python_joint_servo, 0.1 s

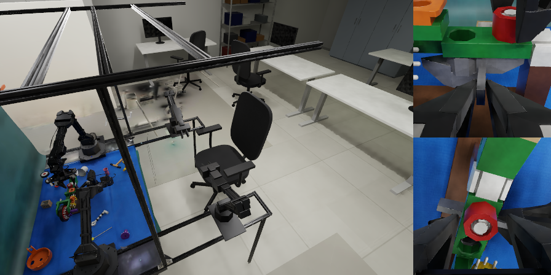R joints -16 14 7 1 67 153, 113 -69 126, -2 1 -100, -99 -16 1, 42. L joints -14 50 -8 79 84 -132, 82 -39 74, 98 -12 -14, -12 -99 -1, 7. Camera -346 1033 1182, -32 -70 -63, -91 42 0
right.servo_j([-0.278, 0.247, 0.119, 0.012, 1.175, 2.678])
right.gripper.move(0.042)
left.servo_j([-0.247, 0.869, -0.144, 1.384, 1.465, -2.298])
left.gripper.move(0.007)

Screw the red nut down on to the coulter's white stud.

right.servo_j([-0.277, 0.242, 0.116, 0.007, 1.176, 2.675])
left.gripper.move(0.000)
